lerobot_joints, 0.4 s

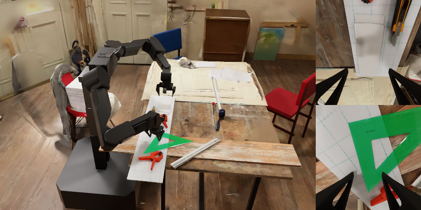R joints -31 48 52 -107 -51 14 86, 341 -224 61, 5 4 -100, 87 -49 2, 69. L joints 76 -48 -102 100 62 -34 -66, 373 218 103, 0 0 -100, -100 2 0, 97. Camera 502 -1548 1223, -9 82 -56, 99 11 0
{"right_j1.pos": -31.2, "right_j2.pos": 48.0, "right_j3.pos": 52.3, "right_j4.pos": -107.1, "right_j5.pos": -51.5, "right_j6.pos": 14.3, "right_j7.pos": 86.0, "right_grip.pos": 69, "left_j1.pos": 75.8, "left_j2.pos": -48.0, "left_j3.pos": -101.5, "left_j4.pos": 99.8, "left_j5.pos": 62.2, "left_j6.pos": -33.8, "left_j7.pos": -65.9, "left_grip.pos": 97}

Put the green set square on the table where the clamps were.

{"right_j1.pos": -39.2, "right_j2.pos": 45.8, "right_j3.pos": 61.4, "right_j4.pos": -104.0, "right_j5.pos": -53.8, "right_j6.pos": 17.8, "right_j7.pos": 86.1, "right_grip.pos": 70, "left_j1.pos": 75.8, "left_j2.pos": -48.0, "left_j3.pos": -101.5, "left_j4.pos": 99.8, "left_j5.pos": 62.2, "left_j6.pos": -33.8, "left_j7.pos": -65.9, "left_grip.pos": 98}
